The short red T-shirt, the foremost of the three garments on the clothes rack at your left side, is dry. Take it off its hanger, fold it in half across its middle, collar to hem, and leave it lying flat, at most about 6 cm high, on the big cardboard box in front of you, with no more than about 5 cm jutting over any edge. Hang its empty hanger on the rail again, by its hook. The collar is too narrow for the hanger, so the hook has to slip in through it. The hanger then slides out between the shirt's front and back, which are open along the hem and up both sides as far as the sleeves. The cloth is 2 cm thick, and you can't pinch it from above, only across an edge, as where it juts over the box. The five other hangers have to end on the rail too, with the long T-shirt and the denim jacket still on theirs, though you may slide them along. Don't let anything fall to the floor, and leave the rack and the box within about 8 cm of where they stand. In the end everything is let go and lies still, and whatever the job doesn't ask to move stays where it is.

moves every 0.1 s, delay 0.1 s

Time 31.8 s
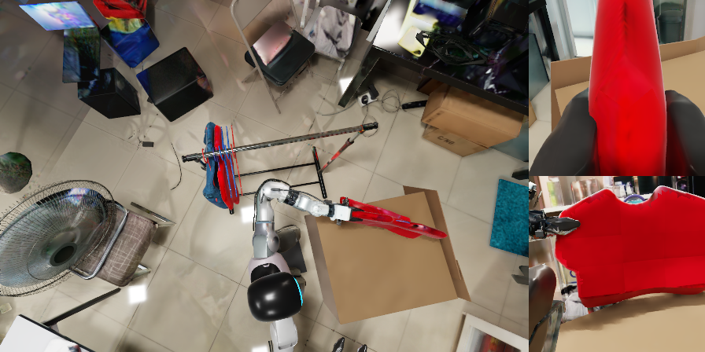C579 R578748149539474589592514464072e517752126 L590745258599508485484508402022e502734280

L503469507498498493490
L503469506499498493490
L503469506499498493490
L503470505499498493490
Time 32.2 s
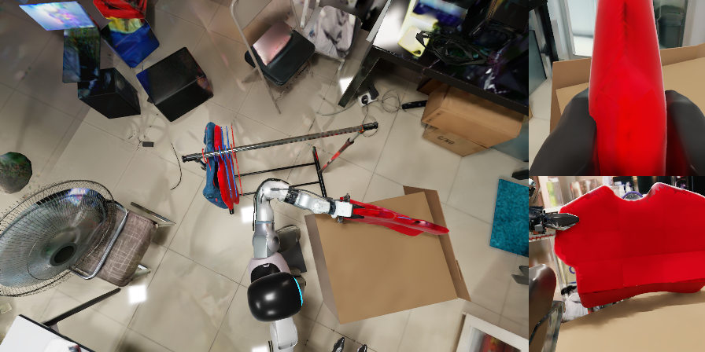C579 R578749149539474588592514464072e517751125 L591743260599509486485505401022e502733280

Re499494497 L503470505500498493490
Re499494497 L502469506500498493490
L502469507499498493490
L502468508499498494490
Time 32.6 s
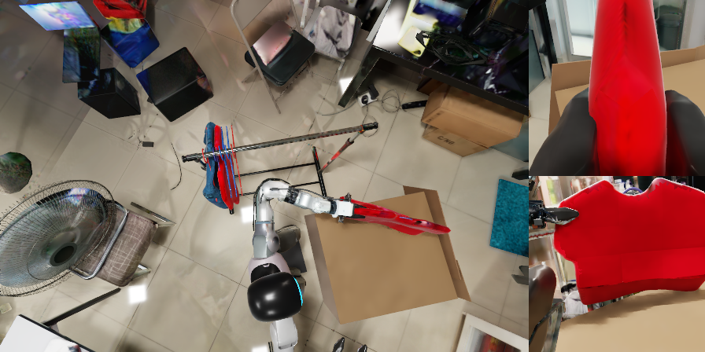C579 R578749149539475589592514464072e517750125 L591741260598509485485504401022e502732280

L503470507499498493490
L503471508499499493490
L503471509498499493490
L503470509498499493490
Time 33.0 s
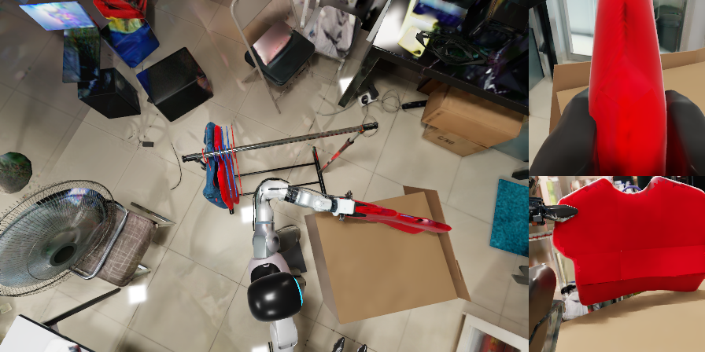C579 R578749149539475589592514464072e517750125 L591739262598510485485502401022e502731280

L502470508499498493490
L502472506500498492490
L502474505500498492490
L502475504500498492490
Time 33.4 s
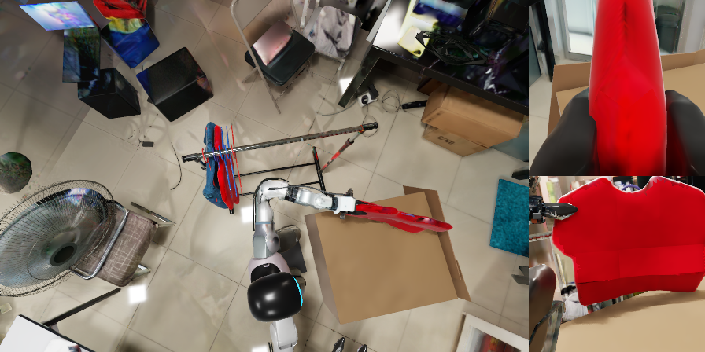C579 R578749149539475588592514464072e517750125 L591738263598510485484501401022e502730280

L502475504500498492490
L502475503500498492490
L501479503500499494490
L500486502500499496490
